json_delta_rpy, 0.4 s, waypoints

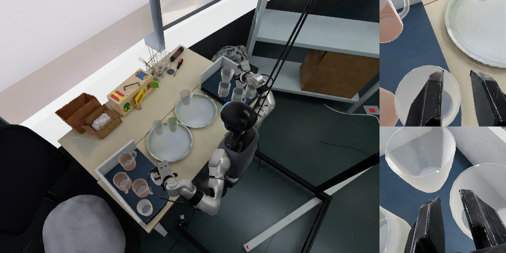R 267 -437 173, 69 -40 -60, -37 -91 18, 18. L 193 313 185, 77 -28 -58, -39 -92 -7, 21. Camera -148 498 1164, 34 -39 -85, -76 -65 0

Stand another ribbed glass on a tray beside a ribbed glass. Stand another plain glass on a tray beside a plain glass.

{"right": {"position": {"x": 7.3, "y": -8.6, "z": -30.2}, "rotation": {"roll": 1.3, "pitch": 3.1, "yaw": -1.2}, "grip": 0.23}, "left": {"position": {"x": 2.6, "y": 0.2, "z": -40.8}, "rotation": {"roll": 1.6, "pitch": 4.5, "yaw": 1.4}, "grip": 0.26}}
